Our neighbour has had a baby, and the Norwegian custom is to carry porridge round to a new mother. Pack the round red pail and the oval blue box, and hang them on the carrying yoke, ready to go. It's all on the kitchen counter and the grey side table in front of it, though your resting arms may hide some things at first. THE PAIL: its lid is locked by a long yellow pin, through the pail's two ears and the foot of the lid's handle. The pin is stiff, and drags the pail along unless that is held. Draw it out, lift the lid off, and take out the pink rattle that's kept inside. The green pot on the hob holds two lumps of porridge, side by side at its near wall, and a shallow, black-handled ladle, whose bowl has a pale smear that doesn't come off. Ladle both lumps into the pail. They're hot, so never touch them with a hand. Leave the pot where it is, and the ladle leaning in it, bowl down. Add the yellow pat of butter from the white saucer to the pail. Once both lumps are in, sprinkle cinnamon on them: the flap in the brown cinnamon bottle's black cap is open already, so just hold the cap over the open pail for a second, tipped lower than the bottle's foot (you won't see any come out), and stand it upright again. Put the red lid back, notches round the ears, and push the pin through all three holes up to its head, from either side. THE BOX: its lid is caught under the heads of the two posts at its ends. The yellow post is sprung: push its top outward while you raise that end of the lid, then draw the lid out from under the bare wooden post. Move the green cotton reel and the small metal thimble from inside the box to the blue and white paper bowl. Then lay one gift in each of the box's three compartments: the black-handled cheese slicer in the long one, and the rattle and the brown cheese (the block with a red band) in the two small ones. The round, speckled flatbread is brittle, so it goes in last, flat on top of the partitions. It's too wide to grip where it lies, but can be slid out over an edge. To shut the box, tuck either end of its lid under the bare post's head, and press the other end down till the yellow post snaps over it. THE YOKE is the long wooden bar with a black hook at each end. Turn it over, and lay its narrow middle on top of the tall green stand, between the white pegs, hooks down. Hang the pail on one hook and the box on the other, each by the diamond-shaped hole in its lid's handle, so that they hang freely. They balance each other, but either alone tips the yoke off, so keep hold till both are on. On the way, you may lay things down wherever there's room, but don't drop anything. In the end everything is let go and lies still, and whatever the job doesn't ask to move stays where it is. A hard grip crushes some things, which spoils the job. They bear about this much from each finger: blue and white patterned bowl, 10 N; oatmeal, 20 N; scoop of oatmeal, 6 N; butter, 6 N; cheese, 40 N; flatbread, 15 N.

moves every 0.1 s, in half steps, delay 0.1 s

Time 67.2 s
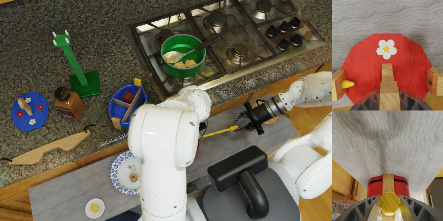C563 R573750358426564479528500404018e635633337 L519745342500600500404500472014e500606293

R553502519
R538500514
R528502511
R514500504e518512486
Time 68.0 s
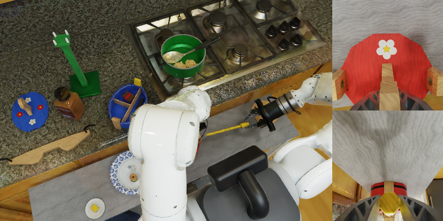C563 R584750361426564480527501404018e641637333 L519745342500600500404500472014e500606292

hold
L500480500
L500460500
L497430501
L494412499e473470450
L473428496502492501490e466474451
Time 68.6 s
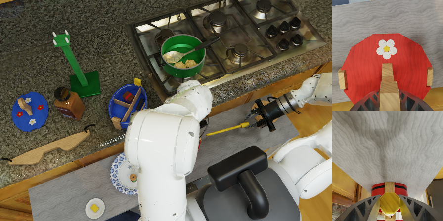C563 R584750361426564480527501404018e642637333 L519735341500600499404499472014e498603287

L457454488501484498490
L420484469500476500490
L394500458500470500490
L380510450498464499490
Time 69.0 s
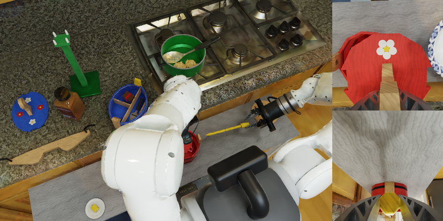C563 R584750361426564480527501404018e642637333 L507727338500600500408500460014e491598278

L377512451498462499490
L376512448500462500490
L376512448500462500490
L378514449498462499490
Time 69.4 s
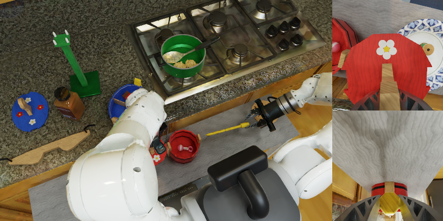C563 R584750361426564480527501404018e642637333 L482729328500600500421500438014e480598269

L377516451498462499490
L377522451501462498490
L379524451501462498490
L379528451500462500490
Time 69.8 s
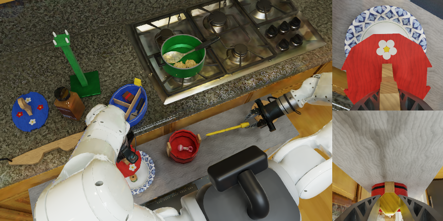C563 R584750361426564480527501404018e642637333 L457733318500600500440500420014e470600262

L381532452500464500490
L382540451498464499490
L380542450498464499490
L380544450500464500490
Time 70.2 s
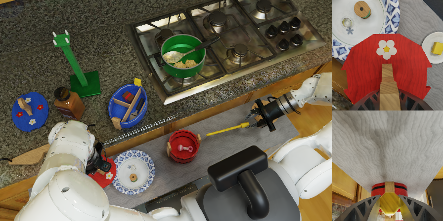C563 R584750361426564480527501404018e642637333 L433739309500600500462500408014e460605259

L380544450500464500490
L382544451498464499490
L380544450498464499490
L392542453498468499490
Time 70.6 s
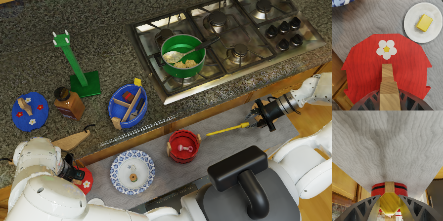C563 R584750361426564480527501404018e642637333 L409747300500600500486500401014e450613259

L402538456497470501490
L430538469499480502490
L454542476500488500490
L481548489501494498490
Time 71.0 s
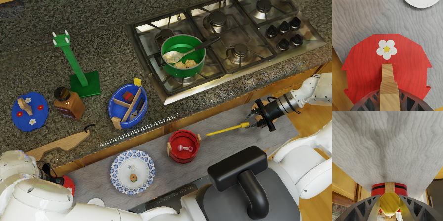C563 R584750361426564480527501404018e642637333 L392755293500600500503500400014e442622260

L494550495
L501540498
L501528498
L500514500
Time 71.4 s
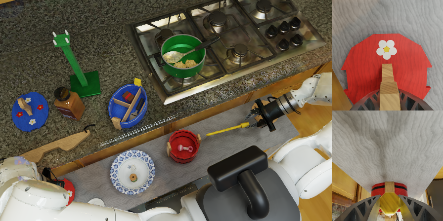C563 R584750361426564480527501404018e642637333 L391763292501600500505500400014e438628261

L500506500
hold
hold
L499502497
L499502497
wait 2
L501502498498500499523
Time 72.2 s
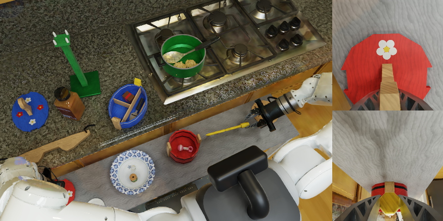C563 R584750361426564480527501404018e642637333 L390764292500600500505500400014e438629262

L501502498498500499523
L500500500500500500518
hold
hold
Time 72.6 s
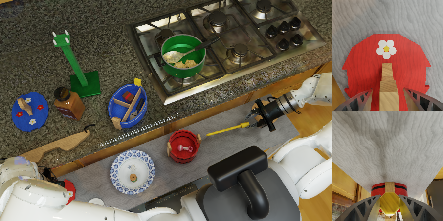C563 R584750361426564480527501404018e642637333 L390764292501600500505500400036e438629262

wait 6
R500512504500512500490 L500484500
R499522511500522500490 L500468500
R501536512499538502490 L500436500
R500546520498548504490e520520485 L500414500
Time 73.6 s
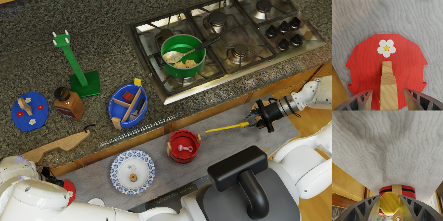C563 R584753364424564489515502401018e642638332 L391760292501600500505500400036e439626261

R502556510496542503490e524534487 L496412503
R498556508496532503490 L496422500
R499552502497516501490 L499444497
R499550497 L498462499
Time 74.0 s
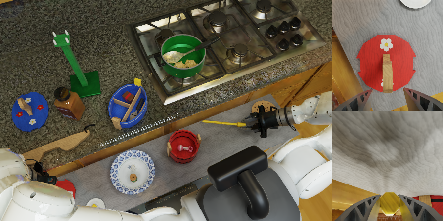C563 R585764367423563509489500401018e646644330 L391744292501600500505500400036e444618258

R498534504 L501482498
R498522504 L499494497
R499512502
R500504500
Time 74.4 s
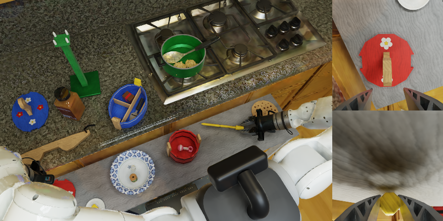C563 R584770367423563509488500401018e649650330 L390740292501600500505500400036e446616257

hold
hold
R499500502502502501523
R499500502502502501523
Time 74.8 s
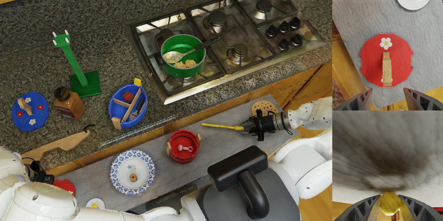C563 R584770367423563510488500401020e649651330 L391740292501600500505500400036e446616257

R499500497500500500518
hold
hold
hold
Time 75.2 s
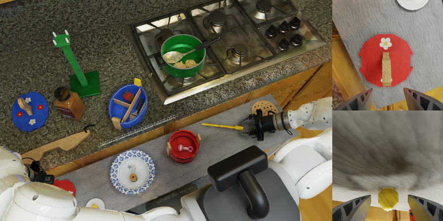C563 R584770367423563510487501401040e649650330 L391740292501600500505500400036e446616257

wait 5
R500478500 L519500507500500500493
R500454500 L539500512500502500493
R501448503 L576500521500504500495
R500454500 L603500529
R500474500 L623500534501504498500
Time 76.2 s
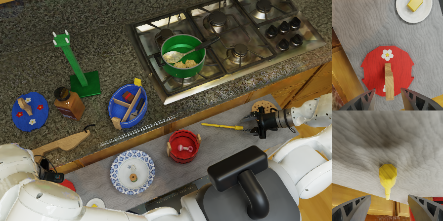C563 R585763367423563511487501401040e646643331 L400740294500600499505499400029e451612257

R500490500 L629500532501506498500
L630500533501508498500
L632502534500506500500
R496498503e509506491 L630502533500506500500
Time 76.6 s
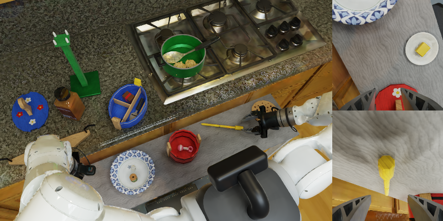C563 R585761367424564510487501401040e645640331 L425740301500600500502500400029e460604259

R496498503e510506489 L631500531501508498500
L630500533501508498500
L629500532500508500500
L629500532500508500500
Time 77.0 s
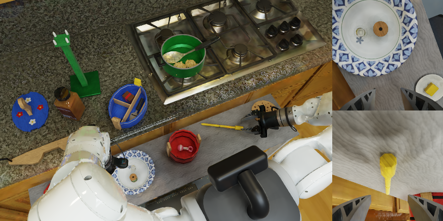C563 R584760367423563511487501401040e646641330 L451740307500600500499500400029e469600262

L629500532500508500500e528494524
L629502532500508500500e524498529
L632502529498508499500
L630502529498508499500
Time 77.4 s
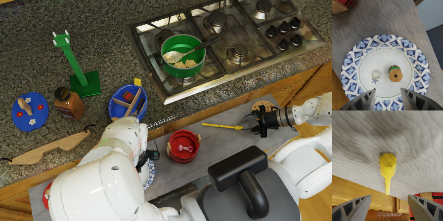C563 R584760367423563511487501401040e646641329 L477740314500600500496500400029e477598267

L629502530500510500500
L625504539500510500500
Re508506493 L624506546500508500500
Re509506491 L618514560501508498500
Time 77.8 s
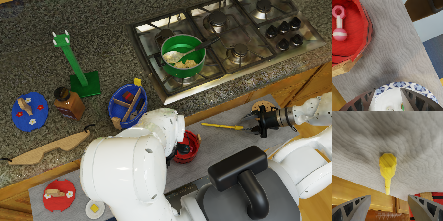C563 R584760367423563510487501401040e646641329 L502740321500600499493499400029e486599278

L611522570501508498500e541538581
L581528576
L557532576
L527526559
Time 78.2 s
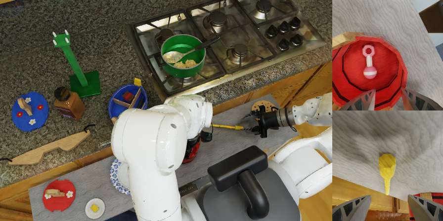C563 R584761367423563510487501401040e647641328 L520745335500600500489500401029e494605291

L512518541500502500500
L503510517e487518518
L503504504e484510510
L505502498
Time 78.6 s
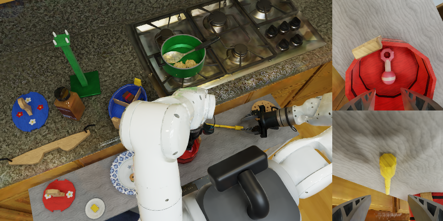C563 R584760367423563511487501401040e647641328 L522748342500600500488500401029e495610298

hold
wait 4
L500516500500492500500
L500534500500484500500
L499550497500484500500
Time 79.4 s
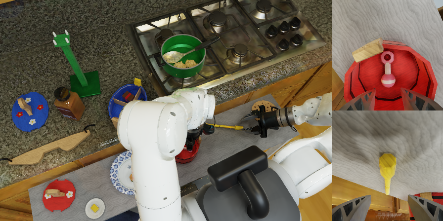C563 R584760367423563511487501401040e647641328 L523750342501600500492500400029e494612300

L497556496500488500500e480542537
L497560496e476548537
L504560497
L501554498
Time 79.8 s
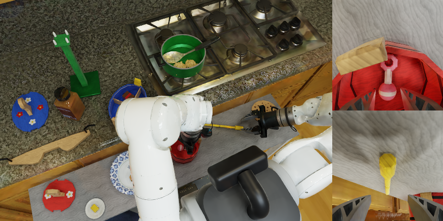C563 R584760367423563511487501401040e647641328 L522761342501600500499500400029e491620306

L499550497
L500536500e482536520
L500526500e475532515
L504512500501500498471
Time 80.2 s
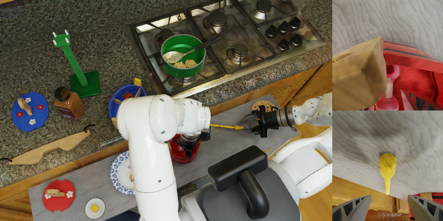C563 R584760367423563511487501401040e647641328 L522769342500600500499500400029e490626310

L503504499500500500471
L500500500500500500485
L500500500500500500490
L501500498500500500490
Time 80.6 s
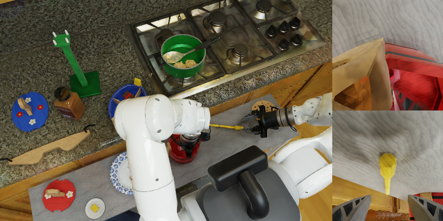C563 R584760367423563511487501401040e647641328 L522770342500600500499500400011e488627311

L501500498500500500490
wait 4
L500480500
L500462500
L498424504
L499398502
L499382506e479436441
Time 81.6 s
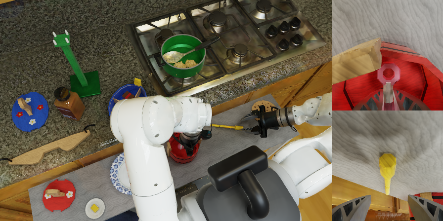C563 R584760367423563511487501401040e647641328 L522760341501600499499499400011e487621306

L499380506e480442440
L488400516503496499490
L472420527502492501490
L441444545500484500490
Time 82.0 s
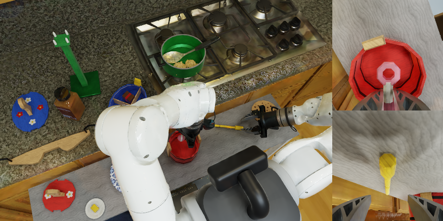C563 R584760367423563511487501401040e647641328 L521739342501600499501499400011e484611296

L420458562503476499490
L402466571502470501490
L398468571500470500490
L391474570502468501490
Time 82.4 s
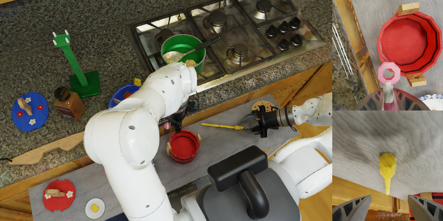C563 R584760367423563511487501401040e647641328 L505730354501600499517499401011e479610293

L387478566502464501490
L381486554500460500490
L378490548500458500490
L374498537500456500490
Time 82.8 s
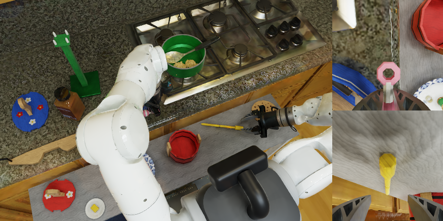C563 R584760367423563511487501401040e647641328 L483726366501600500541500409011e474615296

L373504530500454500490e456540514
L386510517500456500490e457540511
L404514510500462500490
L437512503500474500490
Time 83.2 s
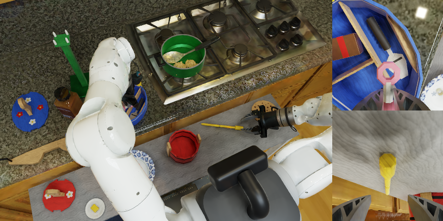C563 R584760367423563511487501401040e647641328 L459727371500600501567500425011e467621298

L455508501500482500490
L478504500500492500490
L491502500
hold
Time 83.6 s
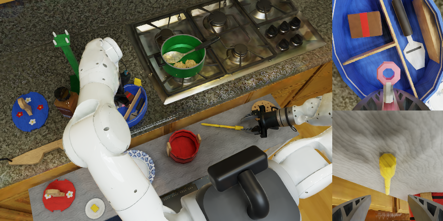C563 R584760367423563511487501401040e647641328 L452728372500600501574500433011e465624299

hold
L498518499496498503490
L500534500493498506490
L500548500494498504490
L498550499
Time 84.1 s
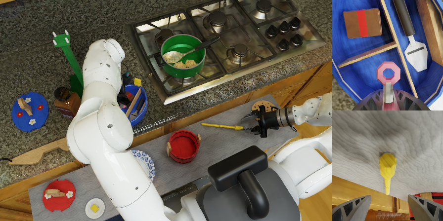C563 R584760367423563511487501401040e647641328 L452732372498600498575500433011e465627301

L498550499
L501548498
L501538498
L501526498
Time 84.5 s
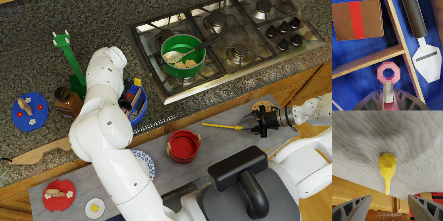C563 R584760367423563511487501401040e647641328 L451742372498600498575500434011e465631304

L501512498
L500506500
L500504500500500500514
L500502500499500502506
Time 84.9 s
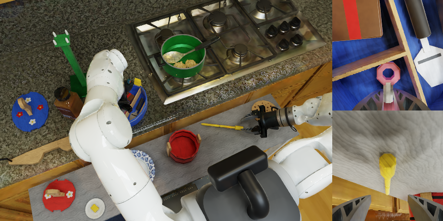C563 R584760367423563511487501401040e647641328 L451744372498600498575500434012e464632304

hold
hold
hold
hold
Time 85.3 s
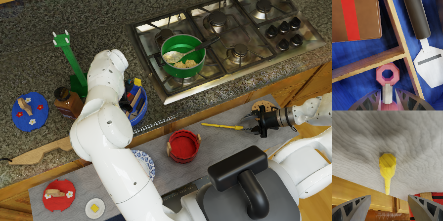C563 R584760367423563511487501401040e647640328 L452744372497600497575500434016e464632304

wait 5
R489486508494510499506 L500480500
R479474517488522497506 L500460500
R459450529480538495500 L499418497503502499500
R445432540474550494500 L496392494503504499500
R436422541474552494500 L493392486502508501500
